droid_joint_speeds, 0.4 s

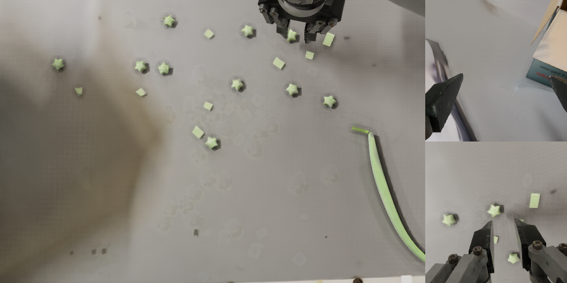R joints 11 47 -79 81 150 -27 52, 464 -230 31, 0 0 -100, -21 -98 0, 24. L joints 103 -46 -87 -86 -25 11 74, 289 580 254, 71 -39 -59, -47 -88 1, 88. Camera 146 -197 857, 21 8 -97, 3 -100 -8

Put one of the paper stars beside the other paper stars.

[0.00, 0.05, 0.01, -0.05, 0.01, -0.01, 0.00, 0.73, 0.00, 0.00, 0.00, 0.00, 0.00, 0.00, 0.00, 0.00]
